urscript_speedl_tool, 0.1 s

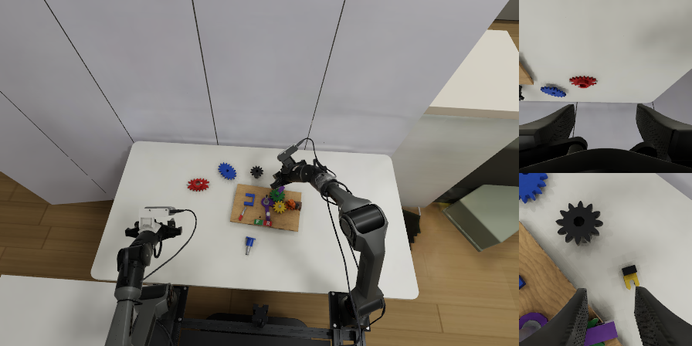R 89 980 548, -40 80 45, 75 1 66, 33. L -309 906 325, -3 73 68, -100 -1 -3, 69. Camera 1091, 1 87 49, 100 -1 0

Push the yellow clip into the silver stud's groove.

speedl(in_tool([-0.011, 0.033, 0.041, 0.13, -0.09, -0.17]), a=5) # right
rq_move(168) # right
speedl(in_tool([0.000, 0.000, 0.000, 0.00, 0.00, 0.00]), a=5) # left
rq_move(78) # left
